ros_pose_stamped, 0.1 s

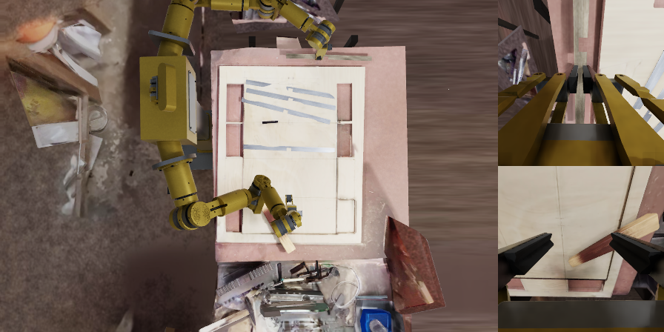R 425 -462 128, -1 0 -100, 0 -100 0, 91. L 598 298 55, 4 0 -100, -6 -100 0, 8. Camera 278 -312 2025, -2 4 -100, 100 -2 -2
right_pose: {position: {x: 0.4247, y: -0.4619, z: 0.1277}, orientation: {x: 1.000, y: 0.001, z: -0.003, w: 0.000}}
right_gripper: {position: 0.0910}
left_pose: {position: {x: 0.5975, y: 0.2976, z: 0.0552}, orientation: {x: 0.999, y: -0.030, z: 0.021, w: 0.001}}
left_gripper: {position: 0.0082}

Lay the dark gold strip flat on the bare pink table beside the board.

right_pose: {position: {x: 0.4247, y: -0.4618, z: 0.1277}, orientation: {x: 1.000, y: 0.000, z: -0.002, w: 0.001}}
left_pose: {position: {x: 0.6076, y: 0.3113, z: 0.0544}, orientation: {x: 1.000, y: -0.016, z: 0.021, w: 0.001}}
left_gripper: {position: 0.0025}
